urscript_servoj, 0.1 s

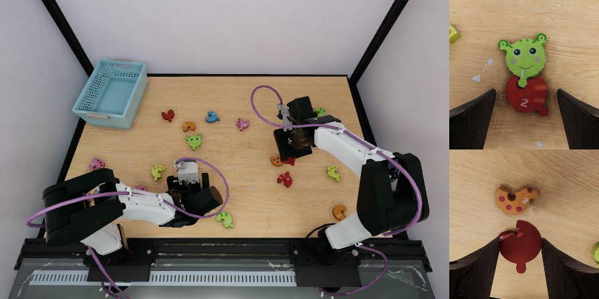R joints 15 90 58 -36 0 0, 303 -222 80, 35 10 -93, 26 -97 -1, 49. L joints -67 92 29 0 -54 -59, 216 109 24, 85 9 -51, 10 -100 0, 75. Camera -119 -3 849, 50 0 -86, 0 -100 0
servoj([0.2694, 1.5756, 1.0054, -0.6357, -0.0060, 0.0015]) # right
rq_move(114) # right
servoj([-1.1660, 1.6128, 0.5015, 0.0078, -0.9461, -1.0239]) # left
rq_move(41) # left

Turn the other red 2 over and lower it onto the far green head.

servoj([0.2404, 1.5477, 1.0731, -0.7081, -0.1434, 0.0807]) # right
rq_move(151) # right
servoj([-1.1669, 1.5794, 0.5058, -0.0205, -0.9437, -1.0278]) # left
rq_move(35) # left
